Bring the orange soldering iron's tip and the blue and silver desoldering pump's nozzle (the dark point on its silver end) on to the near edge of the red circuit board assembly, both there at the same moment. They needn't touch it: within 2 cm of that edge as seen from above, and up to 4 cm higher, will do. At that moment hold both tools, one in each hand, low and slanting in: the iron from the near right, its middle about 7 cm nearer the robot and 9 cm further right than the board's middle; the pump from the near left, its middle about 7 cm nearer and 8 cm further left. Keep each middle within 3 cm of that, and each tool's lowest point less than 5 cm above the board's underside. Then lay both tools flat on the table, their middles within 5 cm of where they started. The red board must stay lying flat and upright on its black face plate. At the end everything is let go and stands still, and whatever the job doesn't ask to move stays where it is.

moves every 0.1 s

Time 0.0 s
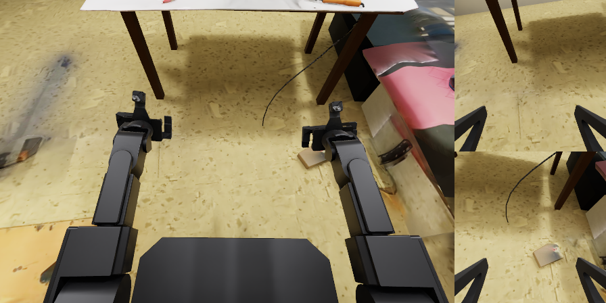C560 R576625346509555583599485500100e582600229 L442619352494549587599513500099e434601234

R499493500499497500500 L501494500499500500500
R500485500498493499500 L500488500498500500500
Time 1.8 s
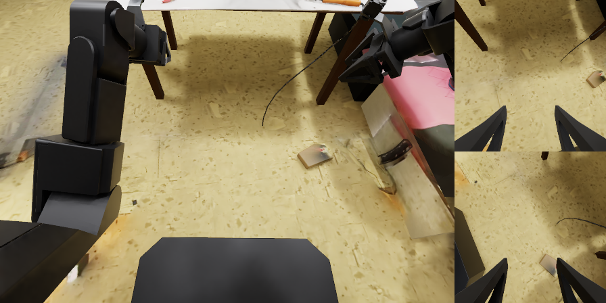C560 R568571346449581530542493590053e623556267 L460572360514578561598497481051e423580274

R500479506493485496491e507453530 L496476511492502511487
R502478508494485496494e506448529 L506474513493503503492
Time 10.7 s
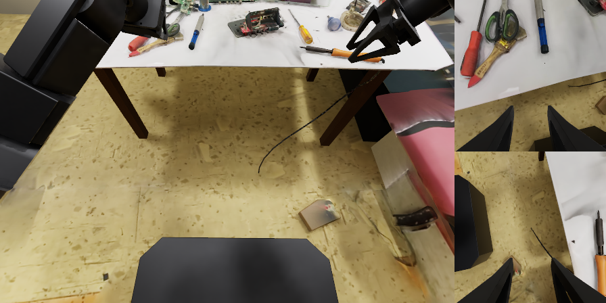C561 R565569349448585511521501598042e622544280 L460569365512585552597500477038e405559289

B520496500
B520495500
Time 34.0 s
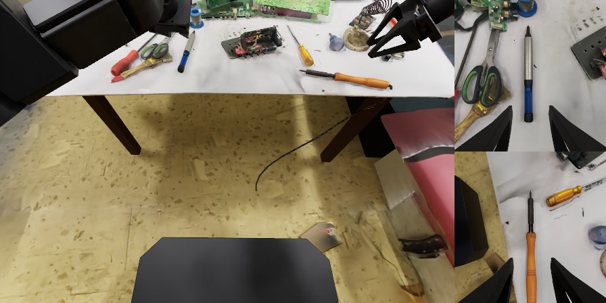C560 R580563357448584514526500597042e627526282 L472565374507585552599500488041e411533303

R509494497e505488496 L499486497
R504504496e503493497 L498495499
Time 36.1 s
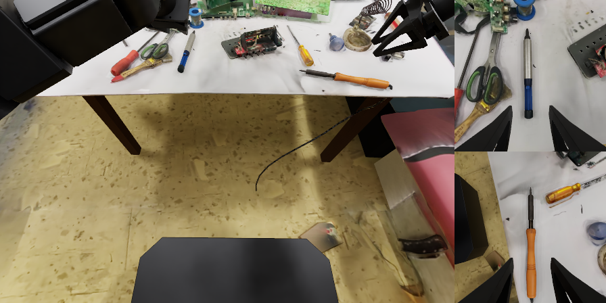C560 R581563356449585514526500597042e628523281 L472563373507585552599500487041e410532303

R502499499 L498497501
L498497501
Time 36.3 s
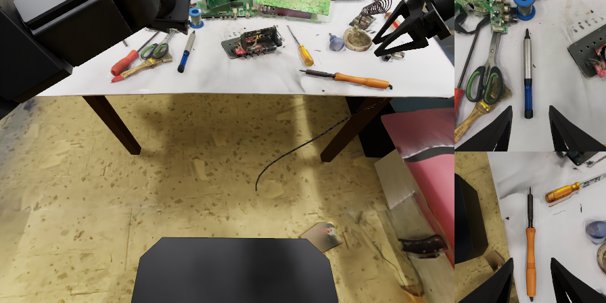C560 R582563356449585514526500597042e628523281 L472563373507585552599500487041e410532303

L498497501
L498497501
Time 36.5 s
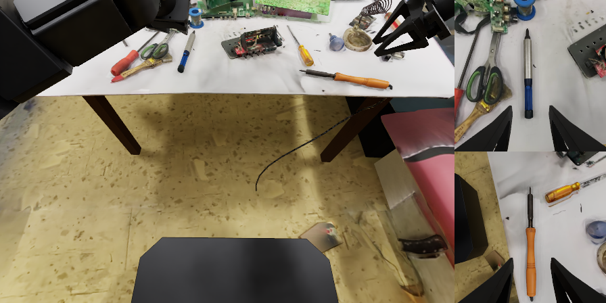C560 R582563356449585514526499597042e628523281 L472563373507585552599500487041e410532303

L499497501
L499498501
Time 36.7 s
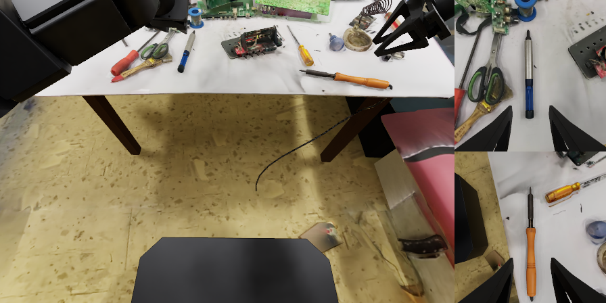C560 R582563356449585514526499597042e628523281 L471563373507585553599500487041e410532303

hold
hold
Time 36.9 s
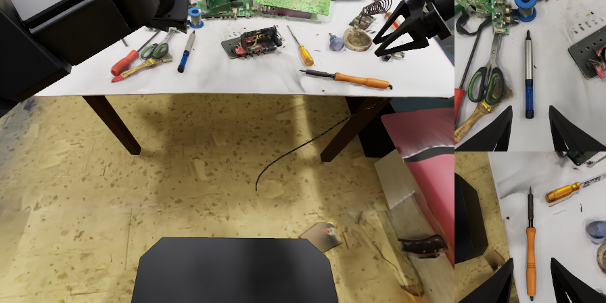C560 R582563356449585514526499597042e628523281 L471563374507585553599500487041e410532303

hold
hold
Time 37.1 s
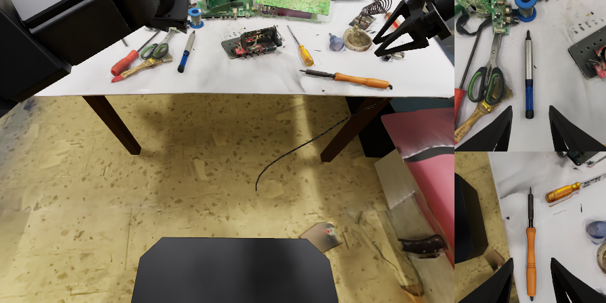C560 R582563356450585514526499597042e628523281 L471563374507585553599500487041e410532303

hold
hold
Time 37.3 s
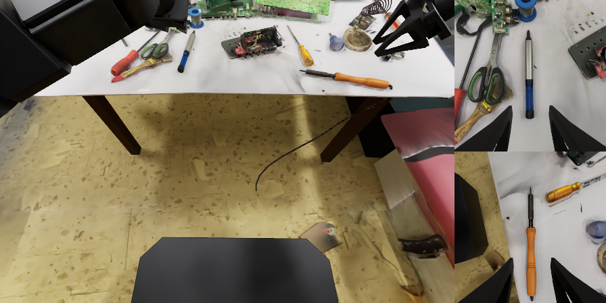C560 R582563356450585514526499597042e628523281 L471563374507585553599500487041e410532303

hold
hold
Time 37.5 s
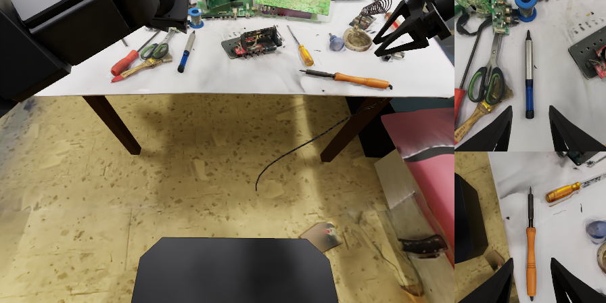C560 R582563356450585514526499597042e628523281 L471563374507585553599500487041e410532303

done
